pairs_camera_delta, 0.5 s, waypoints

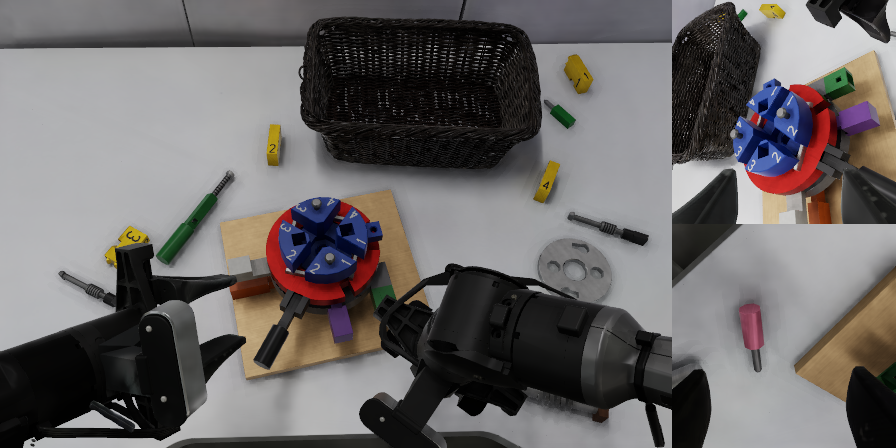R 96 136 616, 1 32 95, -81 -56 20, 60. L -91 73 519, 65 -20 73, 11 98 17, 43. Camera 698, 1 -50 -87

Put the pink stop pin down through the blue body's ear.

R: position x=+7 y=+16 z=+15 rotation rx=-2.2 ry=+2.6 rz=-5.0 | L: position x=+1 y=-4 z=-8 rotation rx=+0.3 ry=+0.5 rz=-0.6 grip=+1
